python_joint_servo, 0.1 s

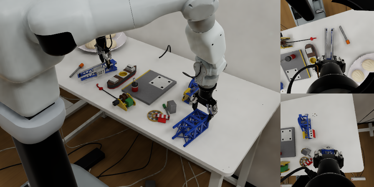R joints 45 45 -133 79 145 -26 5, 487 -410 48, 14 6 -99, -14 -99 -8, 69. L joints -41 -79 128 -76 25 -28 10, 536 164 44, 11 -3 -99, 27 96 0, 49. Camera -436 -816 919, 62 49 -61, 62 -79 0
right.servo_j([0.787, 0.782, -2.326, 1.374, 2.524, -0.462, 0.085])
right.gripper.move(0.069)
left.servo_j([-0.708, -1.384, 2.233, -1.322, 0.434, -0.496, 0.173])
left.gripper.move(0.049)

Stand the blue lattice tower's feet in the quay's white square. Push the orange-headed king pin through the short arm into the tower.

right.gripper.move(0.028)
left.servo_j([-0.683, -1.350, 2.176, -1.312, 0.470, -0.510, 0.211])
left.gripper.move(0.005)
